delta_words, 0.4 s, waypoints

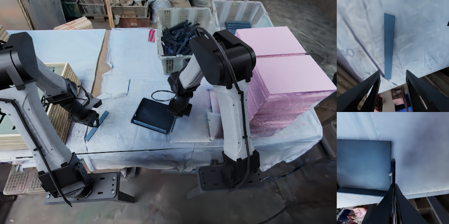R 67 705 392, -9 100 -1, 95 8 -29, 4. L -333 705 345, 12 99 1, 94 -11 -32, 53. Camera 768, 3 86 51, 100 -4 0

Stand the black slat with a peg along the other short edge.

R right 10 down 4 away 8 tipaway 2 cw 2 tipright 3 close 4 L left 18 down 10 near 12 cw 4 tipleft 6 open 1
